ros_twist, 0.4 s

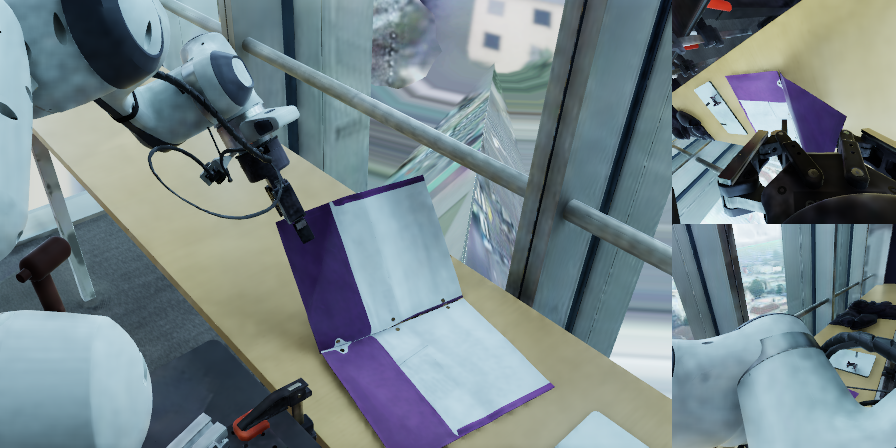R 535 385 156, 14 -56 -82, 37 80 -48, 54. Camera 46 -318 797, 50 63 -59, 78 -62 0

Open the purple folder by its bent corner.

twist: {linear: {x: 0.027, y: 0.036, z: -0.097}, angular: {x: -0.15, y: -0.11, z: 0.45}}
gripper: {position: 0.081}
